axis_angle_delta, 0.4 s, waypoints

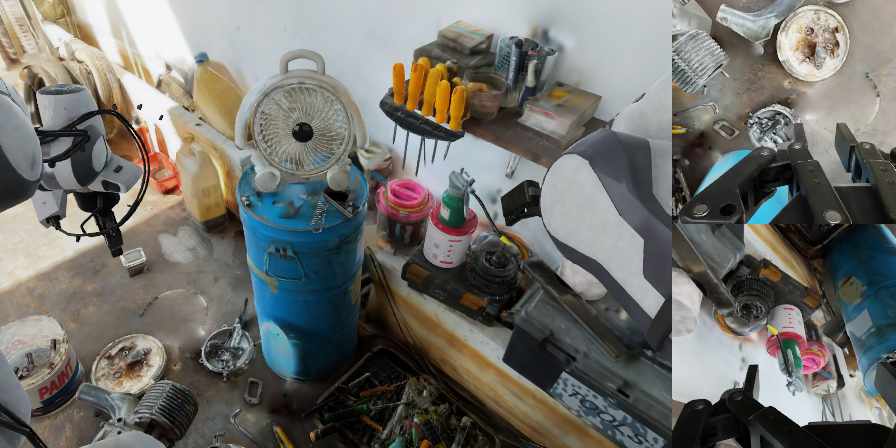R 351 -300 739, 49 3 -87, -2 100 2, 88. L 580 423 466, -4 4 -100, 84 55 -1, 28. Camera -110 5 1150, 74 -4 -67, -3 -100 2

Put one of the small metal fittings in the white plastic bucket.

left position: 2.2 -15.6 8.3; rotation: -0.74 -0.56 -0.37 13.6; gripper: 2.8
